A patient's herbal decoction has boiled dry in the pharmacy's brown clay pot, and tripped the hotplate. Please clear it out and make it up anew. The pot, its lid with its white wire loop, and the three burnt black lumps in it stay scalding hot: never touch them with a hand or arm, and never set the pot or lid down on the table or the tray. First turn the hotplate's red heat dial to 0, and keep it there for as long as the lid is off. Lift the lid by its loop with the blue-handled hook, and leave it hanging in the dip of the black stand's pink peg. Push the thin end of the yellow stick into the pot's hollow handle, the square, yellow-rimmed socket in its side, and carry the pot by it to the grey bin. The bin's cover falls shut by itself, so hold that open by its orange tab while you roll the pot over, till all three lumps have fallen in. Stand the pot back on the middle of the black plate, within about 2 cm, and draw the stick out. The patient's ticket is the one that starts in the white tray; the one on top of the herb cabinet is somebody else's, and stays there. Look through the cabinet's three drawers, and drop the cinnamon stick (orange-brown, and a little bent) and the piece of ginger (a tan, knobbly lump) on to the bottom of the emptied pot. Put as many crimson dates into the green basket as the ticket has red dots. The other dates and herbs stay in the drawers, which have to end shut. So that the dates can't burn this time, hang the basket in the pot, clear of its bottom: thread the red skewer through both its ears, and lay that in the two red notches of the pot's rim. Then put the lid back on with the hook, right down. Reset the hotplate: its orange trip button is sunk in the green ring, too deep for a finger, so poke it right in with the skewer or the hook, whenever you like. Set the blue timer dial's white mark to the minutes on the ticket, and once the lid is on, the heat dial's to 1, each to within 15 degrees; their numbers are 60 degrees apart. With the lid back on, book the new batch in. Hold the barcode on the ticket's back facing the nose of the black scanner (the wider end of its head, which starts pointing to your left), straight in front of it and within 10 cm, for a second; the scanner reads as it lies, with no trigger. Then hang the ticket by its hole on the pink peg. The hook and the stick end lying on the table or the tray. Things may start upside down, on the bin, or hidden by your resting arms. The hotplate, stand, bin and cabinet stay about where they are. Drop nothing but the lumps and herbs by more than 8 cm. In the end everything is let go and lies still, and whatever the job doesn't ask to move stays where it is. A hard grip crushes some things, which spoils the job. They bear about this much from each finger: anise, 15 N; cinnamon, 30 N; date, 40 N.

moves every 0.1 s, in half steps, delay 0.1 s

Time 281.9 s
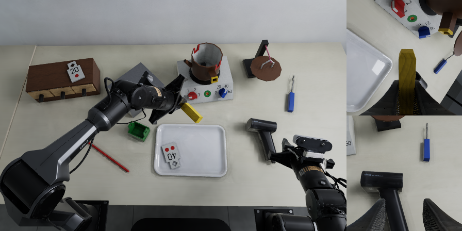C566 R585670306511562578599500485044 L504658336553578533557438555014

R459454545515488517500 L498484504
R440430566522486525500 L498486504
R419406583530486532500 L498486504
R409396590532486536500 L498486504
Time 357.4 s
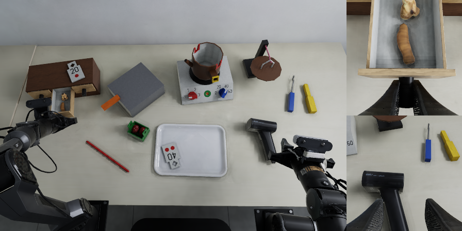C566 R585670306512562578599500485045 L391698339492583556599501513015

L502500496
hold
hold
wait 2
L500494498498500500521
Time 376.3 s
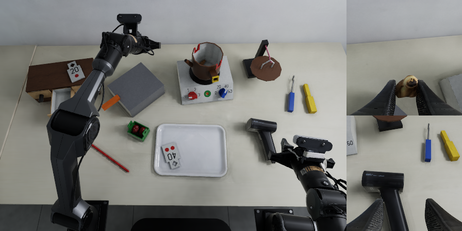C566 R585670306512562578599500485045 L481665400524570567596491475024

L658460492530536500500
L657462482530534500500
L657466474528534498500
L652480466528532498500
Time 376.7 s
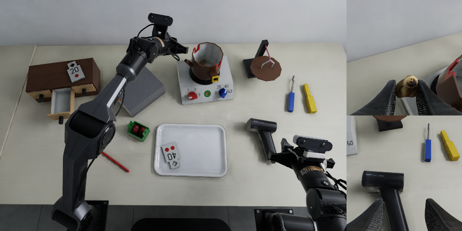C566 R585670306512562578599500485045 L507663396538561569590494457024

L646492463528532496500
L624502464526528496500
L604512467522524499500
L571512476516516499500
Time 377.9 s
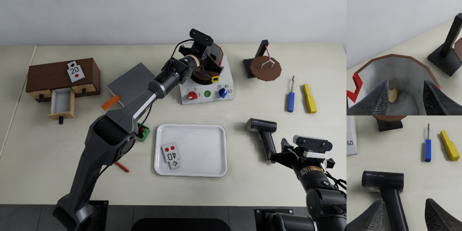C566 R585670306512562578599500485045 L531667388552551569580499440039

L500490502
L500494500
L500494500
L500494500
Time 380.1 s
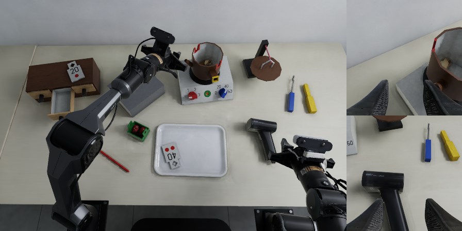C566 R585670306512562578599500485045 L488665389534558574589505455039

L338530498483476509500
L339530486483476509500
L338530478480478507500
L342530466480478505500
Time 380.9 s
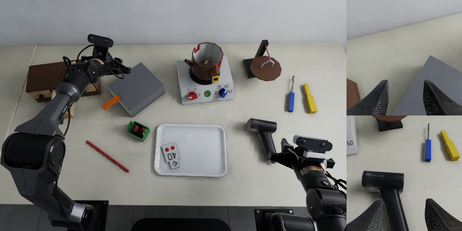C566 R585670306512562578599500485045 L436670380510571570597508478039

L363534418480478499500
L370536408480476497500
L375538400480476495500
L385538389480476493500
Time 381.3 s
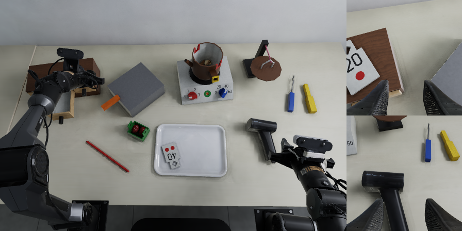C566 R585670306512562578599500485045 L416673368502576565599507490039

L394540380481476491500
L410554375483476489500
L422568375483478487500
L438592382485478487500
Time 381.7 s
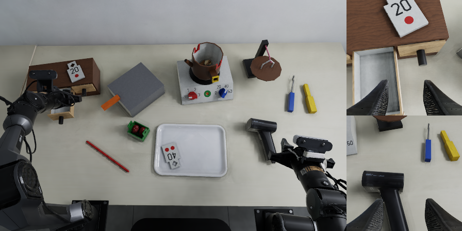C566 R585670306512562578599500485045 L397682346495582558600502504039

L449606391487478489500
L466600444494484492500
L479586491498490496500
L488558531498494498500
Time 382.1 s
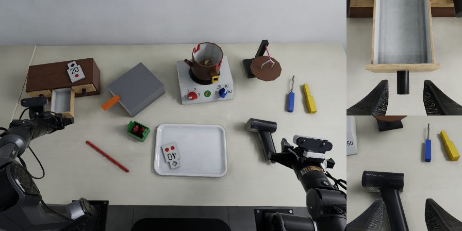C566 R585670306512562578599500485045 L391695338493583556599500513039

L493538543
L496520564
L493510581
L492510591
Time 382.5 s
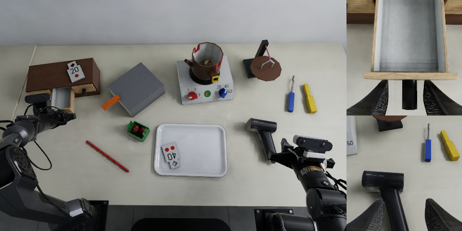C566 R585670306512562578599500485045 L389697347492583555599501513039

L492510591
L497512582498500494500
L499514572496500494500
L501514550496500494500
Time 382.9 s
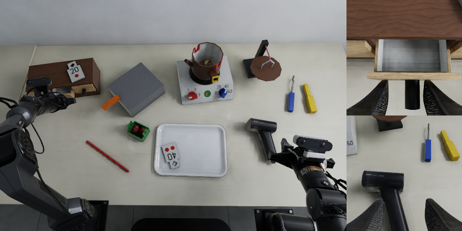C566 R585670306512562578599500485045 L386697363491582556599502513039

L504514534496498494500
L505516516496498494500
L507516510496498494500
L508516503496500494500
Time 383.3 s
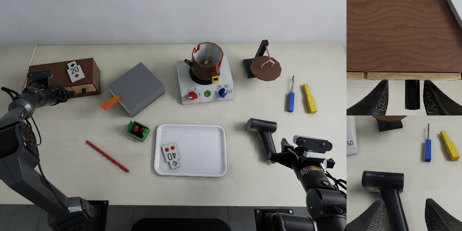C566 R585670306512562578599500485045 L386697366491583556599501513039

L506514504496500494500
L506514504496500494500
L506512504
L506512504
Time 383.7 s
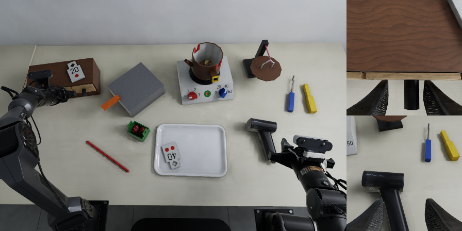C566 R585670306512562578599500485045 L386697366492583555599500513039

L506512504
L504510504
L504508504
L504506502
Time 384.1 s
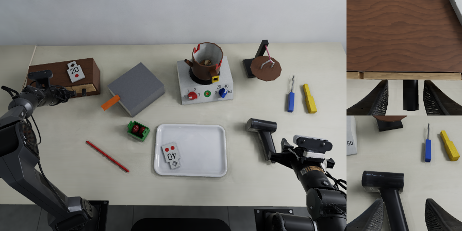C566 R585670306512562578599500485045 L387699366493584554599499513039

L502504502
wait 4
L502492498
L503484492
L503462478
L504442464
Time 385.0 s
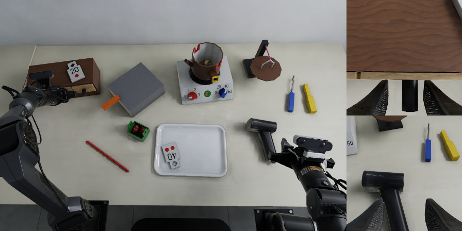C566 R585670306512562578599500485045 L387698366493584554599499513039

L467436450
L430450440494500500500
L404472442494498500500
L401478452
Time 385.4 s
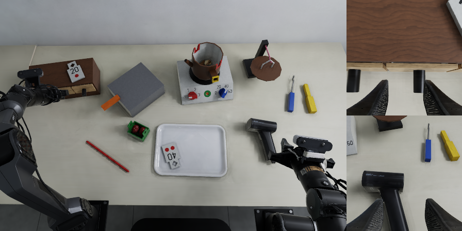C566 R585670306512562578599500485045 L379689361493584554599500514039

L426484465
L450494471
L477504477496502496500
L491508483496502496500
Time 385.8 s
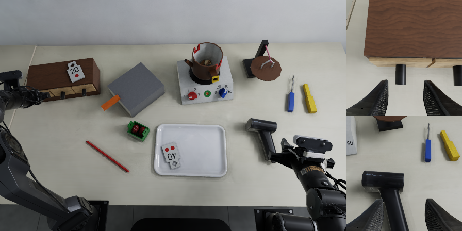C566 R585670306512562578599500485045 L369686358491583555599501514039

L497506484
L499506484
L499506484
L499504486
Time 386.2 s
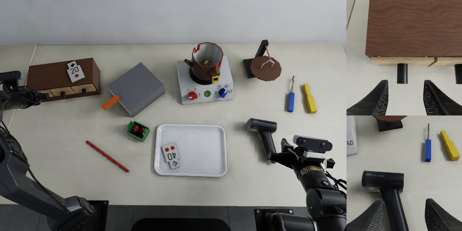C566 R585670306512562578599500485045 L369686358492583555599501513039

L499504488
L501504490
L502502494
L502502496
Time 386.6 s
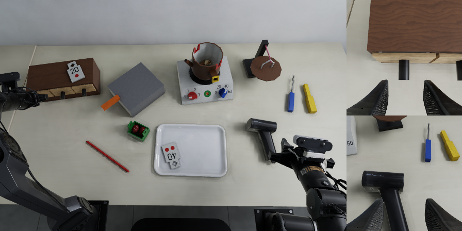C566 R585670306512562578599500485045 L368687356493584554599500514039

hold
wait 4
L498504504
L497512508
L495530520
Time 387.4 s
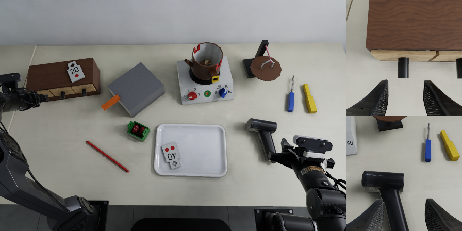C566 R585670306512562578599500485045 L369688356493584554599499513039

L492548531
L488554537
L486548539
L490532535
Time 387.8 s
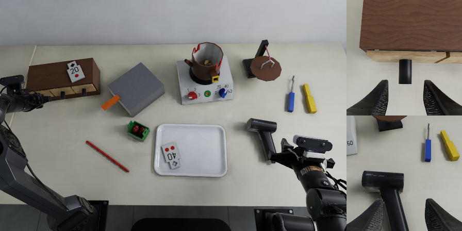C566 R585670306512562578599500485045 L367696359494585553599498514039

L492520529
L495510520504500504495
L495504516504502504495
L497502514502502504492
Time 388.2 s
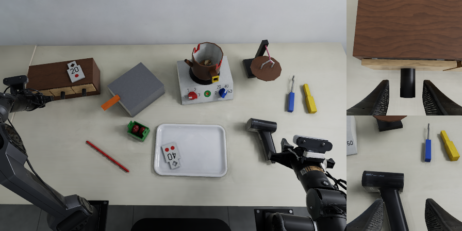C566 R585670306512562578599500485045 L367698361494584554599499514035

L497502512502500502492
L497502510502500502492
L497502510500500502492
L499502510500500502492
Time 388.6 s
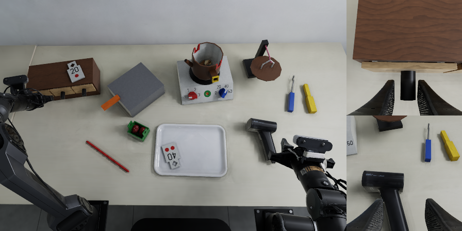C566 R585670306512562578599500485045 L367698362493584554599499513022

L498500506500500502492
L500500502500500502492
L498500500500500500492
L496500498500498500494
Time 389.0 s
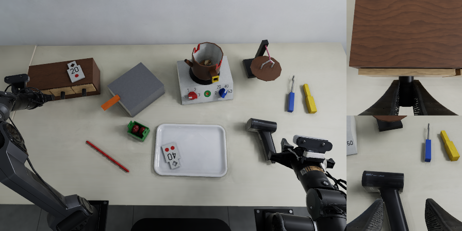C566 R585670306512562578599500485045 L367698363493584554599500513015

L496500498500498500495
L498500498500498500495
L499500492500500500506
L499500484
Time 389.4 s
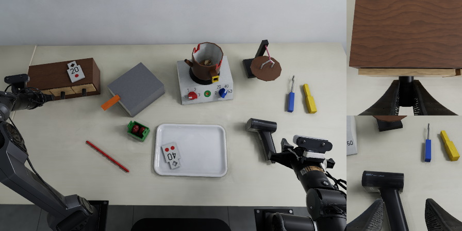C566 R585670306512562578599500485045 L367698363493584554599500513015

L504502464
L508502443
L511502423
L513502413
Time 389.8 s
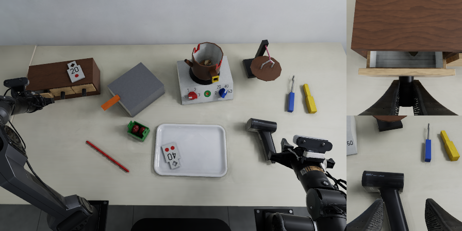C566 R585670306512562578599500485045 L368698356493584554599500513015

L514502409
L514502409
L513502421
L512502431
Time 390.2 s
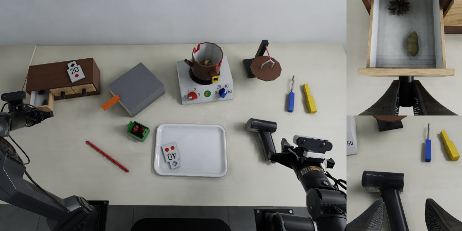C566 R585670306512562578599500485045 L370698343493584554599500513015

L509500451
L506500464
L505500478
L505500484
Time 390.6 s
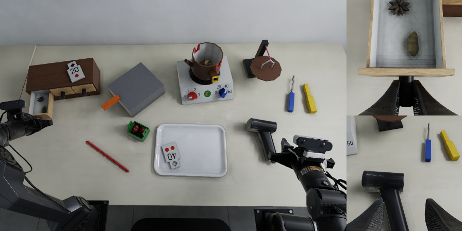C566 R585670306512562578599500485045 L370698337493584555599500513015

L503500488
L503500490
L503500492
L503500490
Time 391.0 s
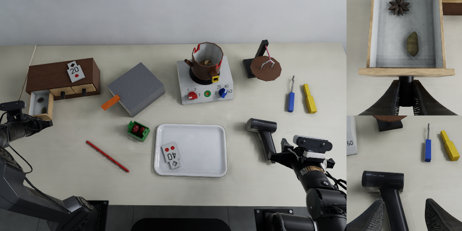C566 R585670306512562578599500485045 L370698337493584555599500513015

L503500492
L502500496
hold
hold
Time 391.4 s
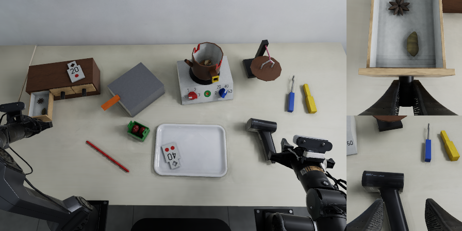C566 R585670306512562578599500485045 L371698336493583555599500513015

hold
L499500508
L497500516
L492498539
L490498561
L487498579
L485498587
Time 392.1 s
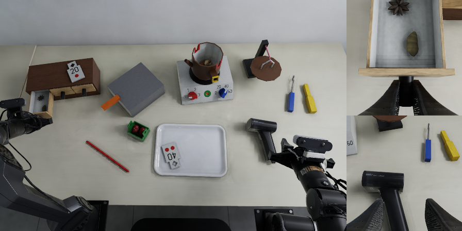C566 R585670306512562578599500485045 L370698342494584554599499513015

L486500591
L486500593
L487500579
L488500567
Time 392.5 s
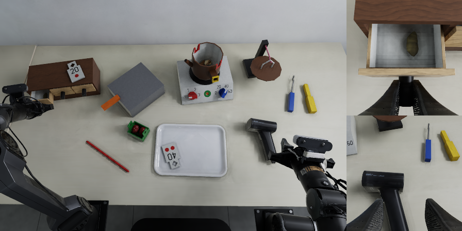C566 R585670306512562578599500485045 L368698356494584554599499513015

L491502549
L494502536
L496502524
L495502518
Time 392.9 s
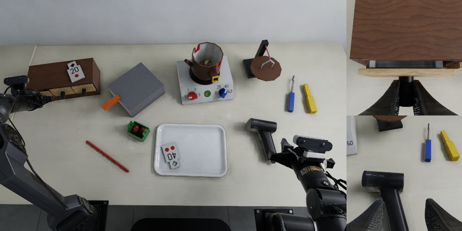C566 R585670306512562578599500485045 L367698362494584554599499513015

L497502514500498502521
L497502510500498502521
L499502510500498502513
L499502510
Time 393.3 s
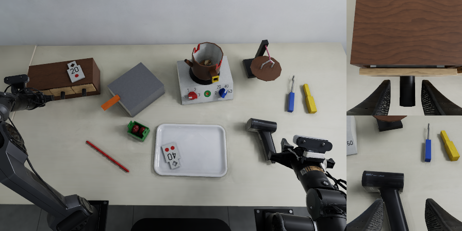C566 R585670306512562578599500485045 L367698362494584554599499513035

L499502510
L501500510
L500500506
L502498506
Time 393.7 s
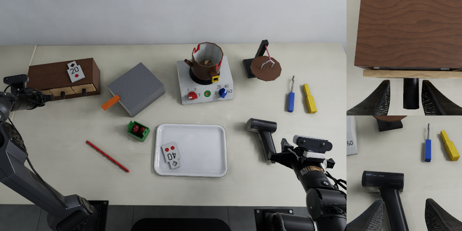C566 R585670306512562578599500485045 L366698363492584554599500514036

L504500504
L504500502
hold
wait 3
R489496511502496502486 L502494496
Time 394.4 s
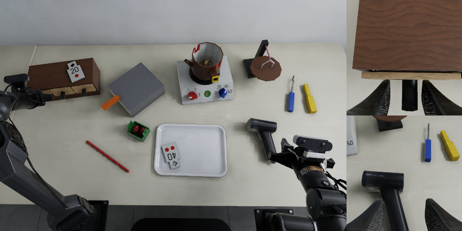C566 R585670306512562578599500485045 L366698363492584554599500514036

R477494519502490502486 L501486492
R447484545506478504493 L505468478
R420476567508468505500 L508450465
R393470583513460509500 L525438446502502498500
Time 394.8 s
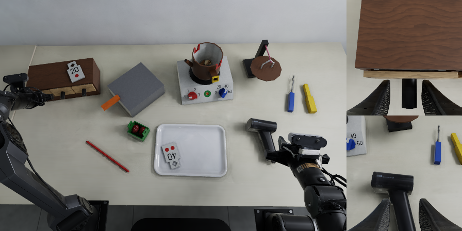C566 R578669311502561579600502496032 L367695362492583555599501513036

R375470586513458511500 L540436431504502498500
R363478577513458511500 L567446416510500497500
R356482569511460511500 L590456408514502499500
R351490555511462509500 L602460407518500501500
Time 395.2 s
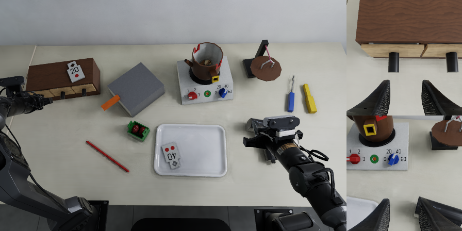C566 R554667324477556579597507523032 L379685348493580559599499513036

R349496548511464509500 L603460411520500503500
R346506534508466507500 L605460413522500503500
R343508524509468509500 L605460413522502503500
R344516510508470507500 L605462413520502503500
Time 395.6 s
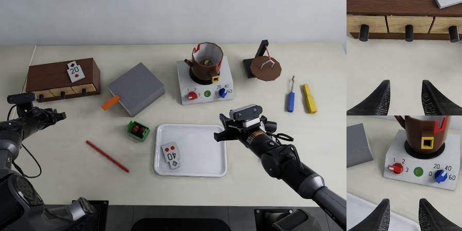C566 R528669329459553574590510543032 L396678333492573568599499513036

R346520502508470507500 L605464413520502503500
R349526487510472505500 L601468418518500501500
R350530477508474505500 L595472418516500501500
R356536465510474503500 L574480433512498501500
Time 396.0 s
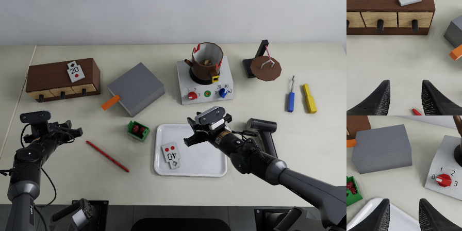C566 R503675326445550567581510558032 L414671320492565576599500511036

R361540457510476503500 L553486447508498501500
R368546446510476503500 L528492466506496500500
R372548438510478503500 L515496477504496500500
R379552427510480501500 L507502486
